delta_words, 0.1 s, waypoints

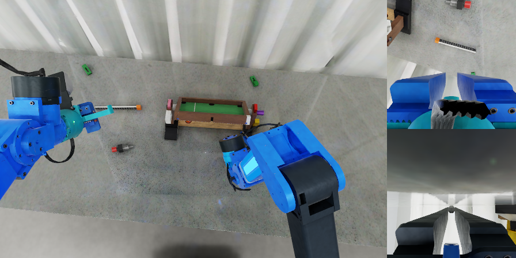R 246 739 248, 70 49 52, -60 0 80, 10. L -241 517 241, 2 84 54, -96 16 -22, 16. Camera 750, 0 92 38, 100 0 0

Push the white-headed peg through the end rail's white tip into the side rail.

R right 10 up 50 near 10 tipaway 1 ccw 14 tipright 3 close 10 L right 0 tipaway 0 close 1
